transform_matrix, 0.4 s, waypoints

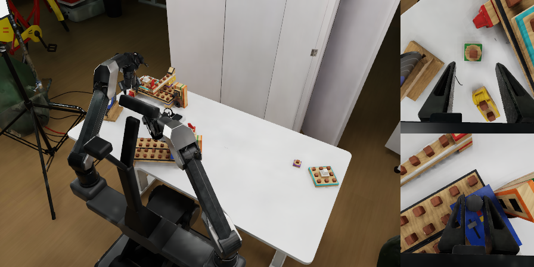R 302 58 89, 65 -2 -76, -4 -100 0, 21. L 469 478 79, 18 29 -94, 86 -52 1, 54. Camera -457 -517 1042, 61 38 -69, 53 -85 0
right matrix: 0.762 -0.041 0.647 0.302 -0.034 -0.999 -0.024 0.058 0.647 -0.004 -0.762 0.089; gripper: 0.021
left matrix: 0.484 0.856 0.182 0.469 0.807 -0.517 0.287 0.478 0.340 0.008 -0.940 0.079; gripper: 0.054

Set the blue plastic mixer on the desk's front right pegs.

right matrix: 0.762 -0.040 0.646 0.301 -0.027 -0.999 -0.029 0.058 0.647 0.005 -0.763 0.084; gripper: 0.000
left matrix: 0.486 0.855 0.183 0.469 0.806 -0.519 0.286 0.478 0.340 0.009 -0.941 0.079
